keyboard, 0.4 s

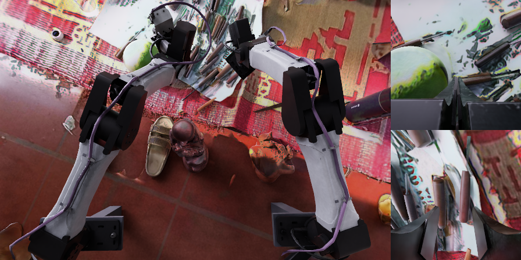R 172 769 362, 23 90 37, 66 14 -74, 47. L -115 698 434, -46 40 79, 87 1 49, 0. Camera 835, 1 99 15, 100 -1 0

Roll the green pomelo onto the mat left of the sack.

R> d1 f22 s6 k2 l2 x1 L> d1 f46 w1 e2
